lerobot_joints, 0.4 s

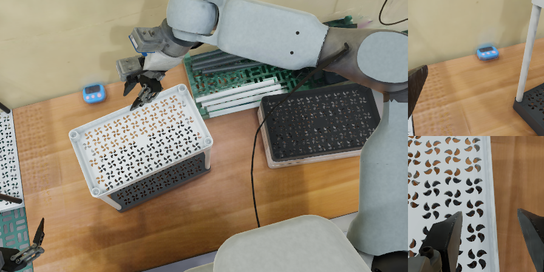R joints -131 -76 99 73 73 -28 -56, 495 161 332, -11 57 -81, 98 18 -1, 42. L joints 103 -69 -100 -116 -35 25 69, 299 458 291, 90 -36 -25, -37 -93 1, 101. Camera 91 83 1208, 30 -8 -95, -25 -97 0
{"right_j1.pos": -130.8, "right_j2.pos": -75.6, "right_j3.pos": 99.3, "right_j4.pos": 72.9, "right_j5.pos": 72.6, "right_j6.pos": -27.9, "right_j7.pos": -55.7, "right_grip.pos": 41, "left_j1.pos": 103.4, "left_j2.pos": -68.7, "left_j3.pos": -100.0, "left_j4.pos": -115.6, "left_j5.pos": -34.6, "left_j6.pos": 25.1, "left_j7.pos": 69.4, "left_grip.pos": 100}

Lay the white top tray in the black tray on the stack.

{"right_j1.pos": -130.3, "right_j2.pos": -76.2, "right_j3.pos": 98.0, "right_j4.pos": 73.0, "right_j5.pos": 73.3, "right_j6.pos": -27.2, "right_j7.pos": -54.4, "right_grip.pos": 35, "left_j1.pos": 103.4, "left_j2.pos": -68.7, "left_j3.pos": -100.0, "left_j4.pos": -115.6, "left_j5.pos": -34.6, "left_j6.pos": 25.1, "left_j7.pos": 69.4, "left_grip.pos": 100}
